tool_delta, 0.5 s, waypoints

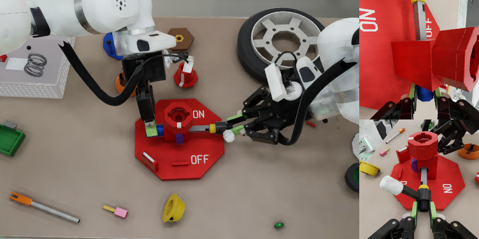R 112 807 416, -87 49 -8, -6 6 100, 20. L -68 809 408, 16 67 -73, 4 -74 -67, 27. Camera 861, -1 88 47, 100 1 0

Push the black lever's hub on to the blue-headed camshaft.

R501499502493500488481 L500500500500500500473
